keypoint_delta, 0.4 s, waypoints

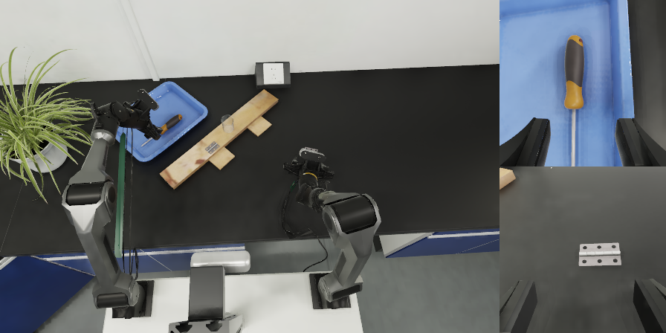R 202 908 502, 15 52 84, 98 4 -20, 60. L -337 839 614, 21 85 49, 70 22 -68, 46. Camera 968, 0 88 47, 100 0 0

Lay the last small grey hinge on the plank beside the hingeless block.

R507507498501499502509494499 L500500500503501497497499503
